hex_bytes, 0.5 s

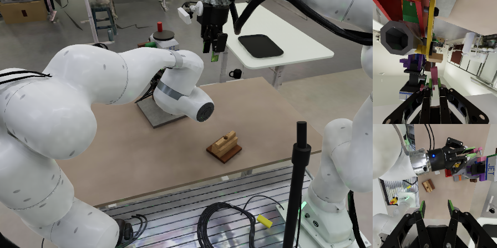R 81 428 834, -8 100 -5, -34 2 94, 67. L -110 531 912, -50 9 86, -84 21 -50, 18. Camera 834, 0 66 75, 100 0 0

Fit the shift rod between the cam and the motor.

8008008008008008003BC7F77F17FF7FA7FA83BFFF
